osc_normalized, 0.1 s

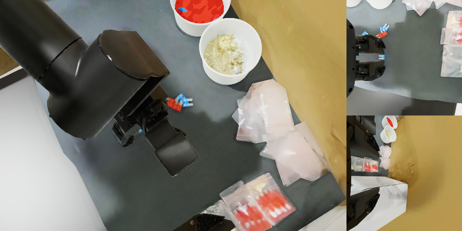R 275 -233 277, 82 10 -56, 12 -99 0, 82. L 236 34 18, -1 0 -100, -99 -16 0, 19. Camera 178 -193 985, 12 22 -97, 88 -47 0

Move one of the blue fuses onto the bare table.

[0.000, 0.000, 0.000, 0.000, 0.000, 0.000, -1.00, -0.003, 0.014, -0.005, 0.000, 0.000, 0.000, 0.32]
